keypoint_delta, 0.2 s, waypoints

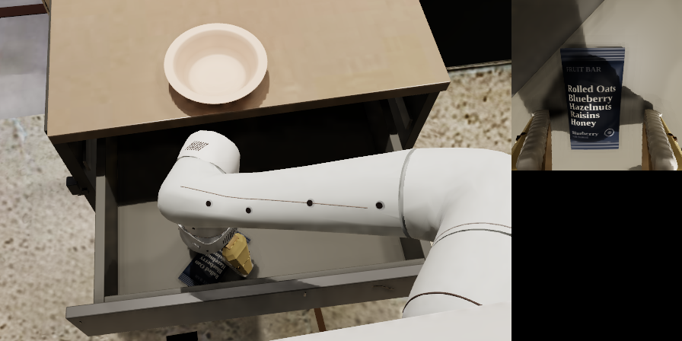R -67 879 326, 0 100 0, -82 0 58, 106. Camera 690, 0 88 48, 100 0 0

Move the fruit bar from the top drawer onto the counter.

R500505499497500505503501498
